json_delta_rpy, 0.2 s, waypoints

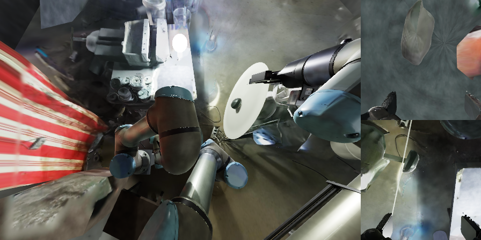R 379 -307 875, 48 6 -88, -6 100 3, 87. L 184 84 284, -3 13 -99, -82 -58 -5, 88. Camera 88 -5 1216, 30 2 -95, 7 -100 0

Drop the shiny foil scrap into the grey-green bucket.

{"left": {"position": {"x": 0.1, "y": -0.2, "z": 0.0}, "rotation": {"roll": -0.1, "pitch": 0.0, "yaw": 0.0}}}
